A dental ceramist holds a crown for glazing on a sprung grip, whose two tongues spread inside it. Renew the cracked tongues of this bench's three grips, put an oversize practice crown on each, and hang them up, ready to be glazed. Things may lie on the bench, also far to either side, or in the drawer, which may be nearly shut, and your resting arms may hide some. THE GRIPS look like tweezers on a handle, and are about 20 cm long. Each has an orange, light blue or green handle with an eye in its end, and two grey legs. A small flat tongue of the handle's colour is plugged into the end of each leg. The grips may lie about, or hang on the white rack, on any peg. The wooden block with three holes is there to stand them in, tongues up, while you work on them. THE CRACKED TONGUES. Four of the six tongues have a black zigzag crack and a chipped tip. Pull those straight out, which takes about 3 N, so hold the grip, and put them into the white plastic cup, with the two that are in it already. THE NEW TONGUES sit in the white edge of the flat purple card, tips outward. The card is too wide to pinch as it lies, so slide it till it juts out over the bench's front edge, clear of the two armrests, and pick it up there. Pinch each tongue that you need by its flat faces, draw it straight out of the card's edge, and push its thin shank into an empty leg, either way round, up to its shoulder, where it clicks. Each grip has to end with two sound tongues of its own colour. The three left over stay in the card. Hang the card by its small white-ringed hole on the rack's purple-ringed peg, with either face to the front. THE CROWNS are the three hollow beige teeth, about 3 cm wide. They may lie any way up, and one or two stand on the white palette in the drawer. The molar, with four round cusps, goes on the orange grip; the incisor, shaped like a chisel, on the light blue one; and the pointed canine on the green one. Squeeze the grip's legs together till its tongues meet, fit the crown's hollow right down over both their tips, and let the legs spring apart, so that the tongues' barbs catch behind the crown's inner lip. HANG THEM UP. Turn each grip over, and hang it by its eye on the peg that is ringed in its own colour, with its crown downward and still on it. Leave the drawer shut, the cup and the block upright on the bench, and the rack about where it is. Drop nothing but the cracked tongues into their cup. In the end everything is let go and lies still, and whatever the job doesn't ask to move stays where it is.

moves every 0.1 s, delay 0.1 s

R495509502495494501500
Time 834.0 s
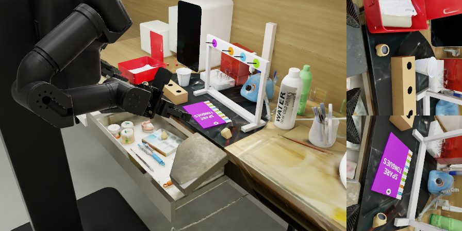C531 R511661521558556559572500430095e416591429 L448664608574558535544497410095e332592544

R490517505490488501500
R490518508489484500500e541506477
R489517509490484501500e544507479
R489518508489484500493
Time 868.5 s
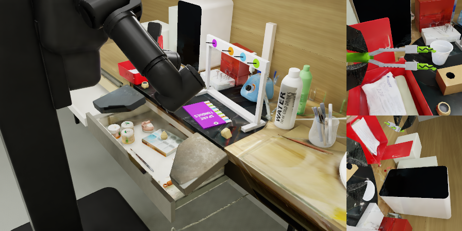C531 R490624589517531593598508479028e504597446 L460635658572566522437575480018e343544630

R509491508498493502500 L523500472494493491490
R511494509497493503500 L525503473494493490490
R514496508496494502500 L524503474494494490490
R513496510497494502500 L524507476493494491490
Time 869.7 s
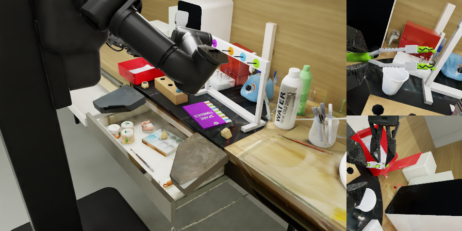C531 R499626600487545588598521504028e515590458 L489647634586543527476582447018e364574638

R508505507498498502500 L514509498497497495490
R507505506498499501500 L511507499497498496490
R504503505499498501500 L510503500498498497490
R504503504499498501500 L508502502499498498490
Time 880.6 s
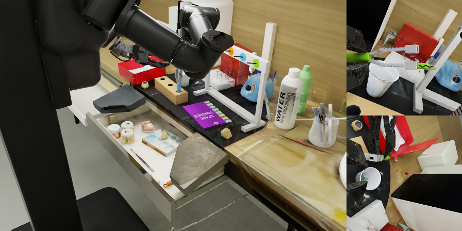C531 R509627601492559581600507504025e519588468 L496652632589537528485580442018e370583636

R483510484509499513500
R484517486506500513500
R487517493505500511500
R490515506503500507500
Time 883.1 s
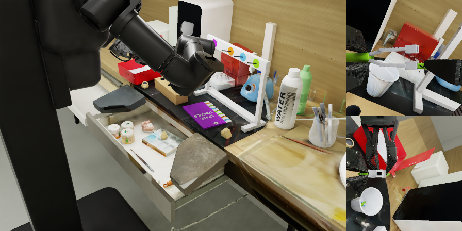C531 R500640608482547586597524507004e512597468 L496652632589537528485580442018e370583636

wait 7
R501497496
R502494492
R503490485
R504488482
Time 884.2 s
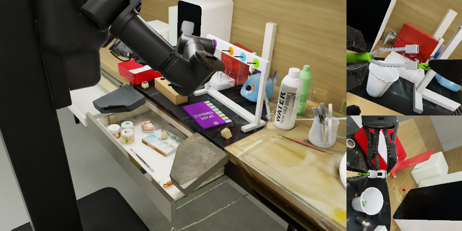C531 R501637605481547586597525508004e513596466 L496652632589537528485580442018e370583636

R507490484
R509492488499501499497
R511493497499502499497
R514493504
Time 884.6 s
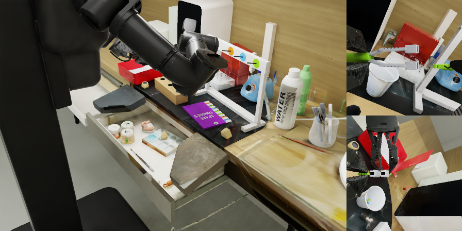C531 R503634601482548586597524506004e514594463 L496652632589537528485580442018e370583636

R518498513
R519503519499500499497
R517509525498498497497
R513511528497496496497
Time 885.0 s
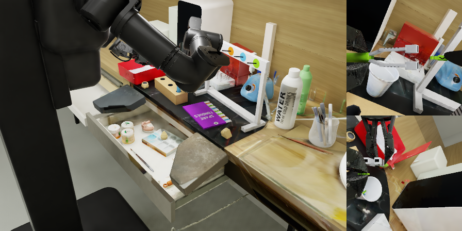C531 R511636607483550585597522506004e515593470 L496652632589537528485580442018e370583636

R508515528497496497497
R506515528498497497497
R503519527499497498497
R501520526
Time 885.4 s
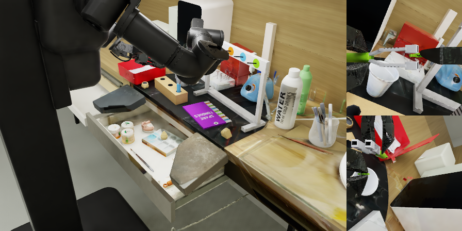C531 R514643618481554582598518511004e516594482 L496652632589537528485580442018e370584636

R499524523501498501497 L500498494496493496490
R498525522503498502497 L500497488492487493490
R498528519503500502497e484515520 L501498477488487493490
R497530517504500503497 L501498479488487493490
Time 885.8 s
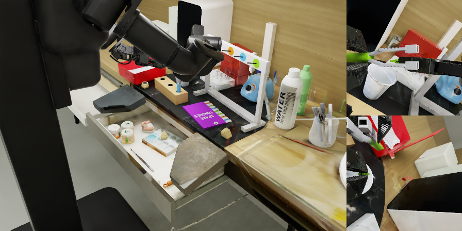C531 R514653627479551583597518513004e512597491 L496651629586533539501575434018e372589633

R495519510503500503497 L501496480488487492490
R498509502 L501496480488487493490
L501495479488487493490
L502494478488488492490
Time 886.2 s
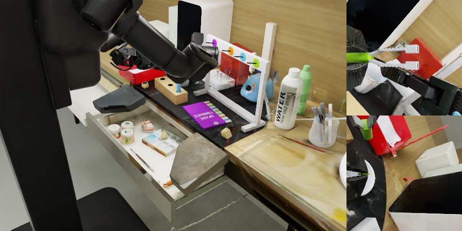C531 R513658629478549584597520514004e509600494 L496649623581531550523563425018e375598627

L501496477487488491490
L500496477487487491490
L500499477488487491490e503530467
L500500478489487491490e502530463
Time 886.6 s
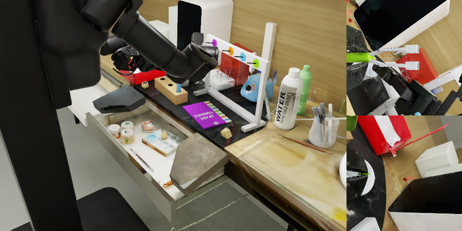C531 R513658629478549585597520514004e509600494 L497646614575529560544545423018e378608618

L498503481489487491490
L499503483490487490490
L499503490494492494490
L500504491494492494490e496515468
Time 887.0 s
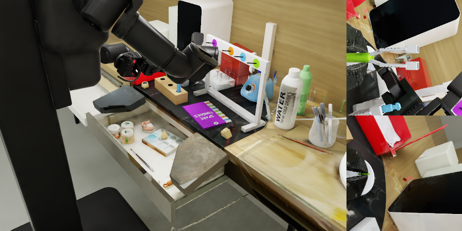C531 R513658629478549585597520514004e509600494 L497647608568528568561530426018e379617605

L500502493493490491490e495517461
L498507490493493494490
L497506494494493495490
L499502495493490492490
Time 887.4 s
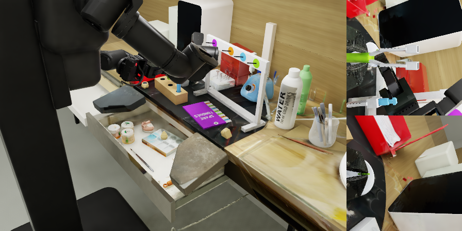C531 R513658629478549585597520514004e509600494 L497648606563527573571517432018e378622593

L499503494494491493490e498510464
L499505494494491492490e498509459
Re504496501 L496507494492488490490
Re504496501 L498506494494492494490
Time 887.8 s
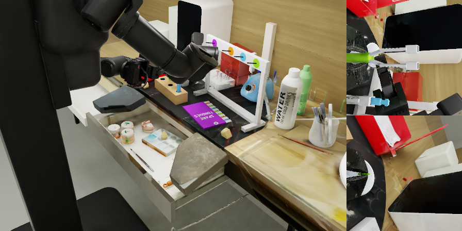C531 R512657629478548585597521514004e509600494 L497648604555525579582501443018e379625583

R502501499 L499504497498498498490
R502501499
R501500500
hold
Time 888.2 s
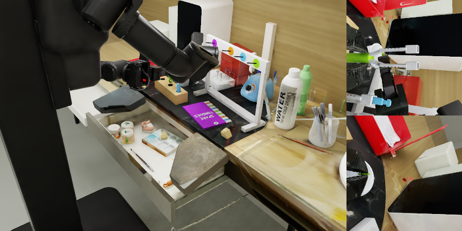C531 R513658629478548585597520514004e509599495 L497649603554526580583499444018e380625579

hold
hold
hold
hold
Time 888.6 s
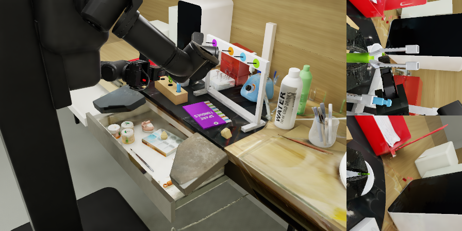C531 R513657629478548585597520514004e510599495 L497649603554526580583498444018e380625579

hold
R500500500500500500514 L500505499
R500500500500500500513 L499510498500500501490
R500500500500500500511 L498511497
R500500500500500500505 L499509498
R500496500 L500506498e498501491
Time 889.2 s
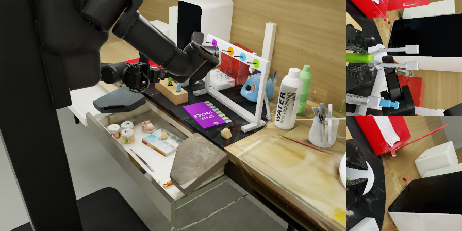C531 R513657629478548585597520514016e510599495 L496653603554526580583499444018e380626578

R500492500 L500504498e498501490
R500491500 L499503499
R500492500 L499502500
R500496500 L500502500
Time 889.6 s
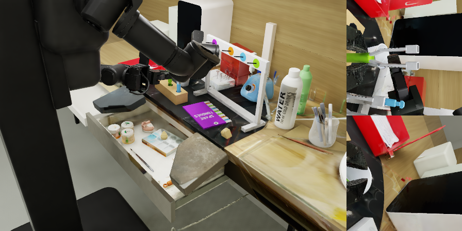C531 R513655629478549585597520514016e510598494 L496654603554526580583499444018e379626576

L500503500
L501504500
L502504499
L501504500
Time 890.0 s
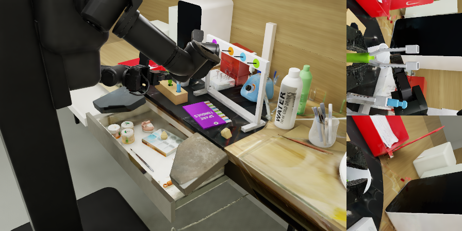C531 R513655629478549585597520514016e511598494 L496655603554526580583499444018e379626576

L501503501
L501501502
hold
hold
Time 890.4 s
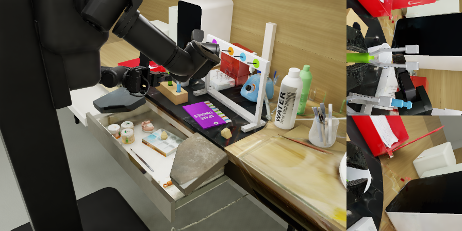C531 R513655629478549585597520514016e511598494 L496656603554526580583499444018e380626576

hold
L501503500
L500506500
L500505499
L500503499
L500503499
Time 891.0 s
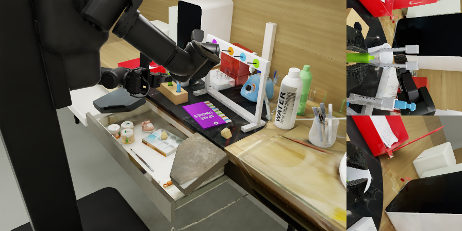C531 R513655629478549585597520514016e511598494 L496658603554526580583499444018e380626576

L500503499
L500503499
L500504499
L500504499
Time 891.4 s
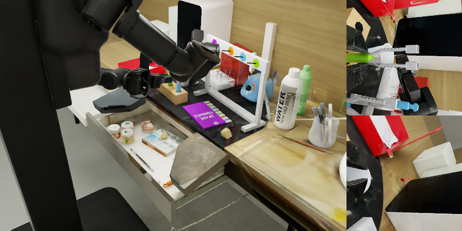C531 R513655629478549585597520514016e511598494 L496658603554526580583499444018e380626575

L500505500
L501505500
L501504500
hold
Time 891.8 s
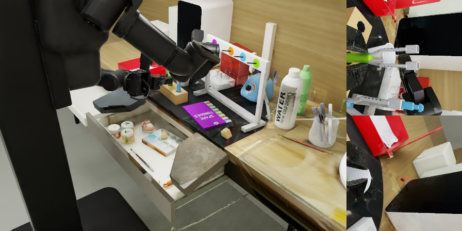C531 R513655629478549585597520514016e511598494 L497660603554526580583499444018e380626575

hold
hold
R495488494495502502500 L500503500
R491475487490504503500 L500507500
R491462486491504502500 L500509500
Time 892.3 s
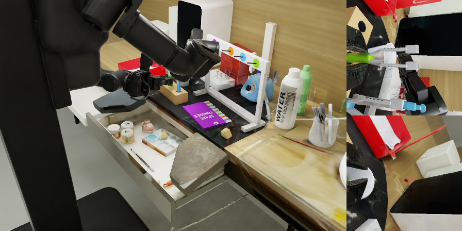C531 R510651626479555581597524509016e512597493 L497661603554526580583499444018e381626575

R497473491495502501500 L500506500
R496478488494502500500 L500502500501500500514
R495478481491505501500 L501500500501500500512
R493467481492505501500 L500500500501500500510
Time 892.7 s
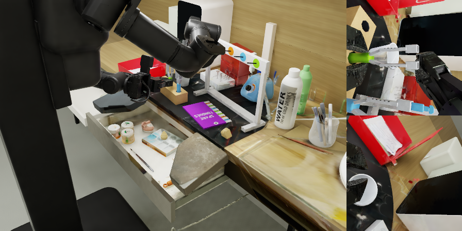C531 R507640619482565574596527500016e516593491 L497663603554526580583500444026e381626575

R497476487495503500500 Le502500506
R497479485496503499500 Le502500506
R495480476493505499500
R493476473493505499500e498502499
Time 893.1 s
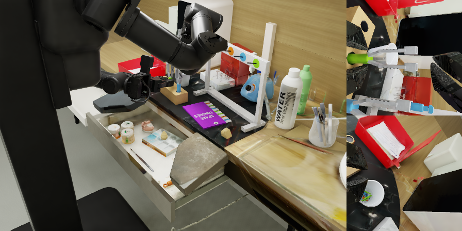C531 R505632612486571569596526493016e517591491 L497663603554525580583500444028e382626576

R497485484496503499500e499502500
R495489483496504499500 L492495488
R494489472494506498500 L484490477
R494487470494505497500 L482490472
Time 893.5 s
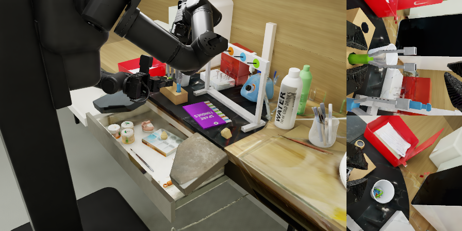C531 R502625603492576564596523485016e517591489 L494660599554525581583500445028e380626575

R497493468494506497505 L489496483
R497497465495506496505e506494475 L496499494
R497500467495506496500 Le496500494
R497505465495506496500 Le496499493
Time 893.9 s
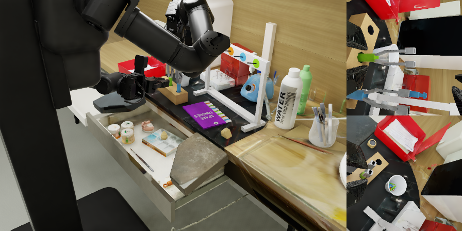C531 R501622590501581559595517475021e518590481 L492659595555525580583500444028e377626573

R496508464495507497500 L498501501
R496510463495507497500
R495514464495506497500e501493469
R495517464496507497500e501490466
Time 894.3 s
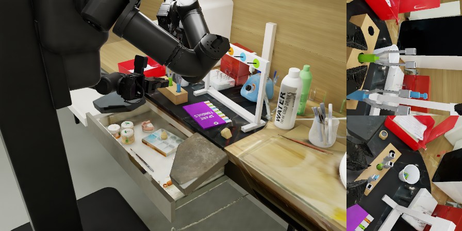C531 R500625577511583554593511465021e518589471 L491659595554525580583500444028e377626572

R497519462495507496500
R497514473496504498500
R496517475497504499506
R497520472497507498506e495494474
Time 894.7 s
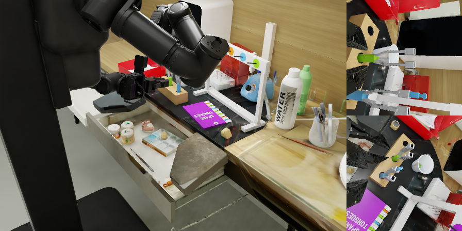C531 R499630566519584550591505458022e518587461 L491659595554525580583500444028e377626572

R494525466496507498500e494493471
R496519474497504498500
R495520476497505499500
R495524474497506499500
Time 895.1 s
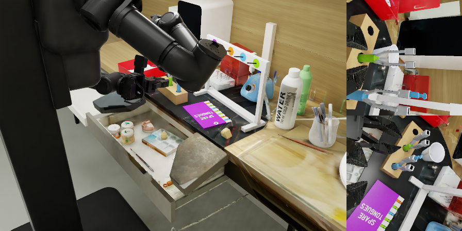C531 R499638555527585546586500449026e515586451 L491659595554525580583500444028e377626572

R492529468496506499500e489498476
R493522476497504500500e493495483
R493523477497504500500
R496526475497506499500
